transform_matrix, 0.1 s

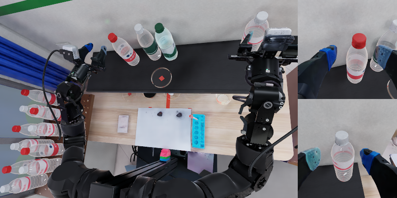R 442 -350 412, 96 -12 -24, -12 -99 0, 56. L 452 176 424, 94 -27 -23, -28 -96 -1, 55. Camera 151 -212 897, 20 34 -92, 8 -94 -33
right matrix: 0.237 -0.121 0.964 0.442 -0.031 -0.993 -0.117 -0.350 0.971 -0.003 -0.239 0.412; gripper: 0.056
left matrix: 0.215 -0.278 0.936 0.452 -0.076 -0.961 -0.267 0.176 0.974 -0.014 -0.228 0.424; gripper: 0.055

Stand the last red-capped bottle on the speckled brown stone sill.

right matrix: 0.235 -0.120 0.964 0.442 -0.031 -0.993 -0.116 -0.350 0.971 -0.002 -0.237 0.413; gripper: 0.057
left matrix: 0.248 -0.302 0.920 0.456 -0.075 -0.953 -0.293 0.166 0.966 0.004 -0.259 0.416; gripper: 0.056
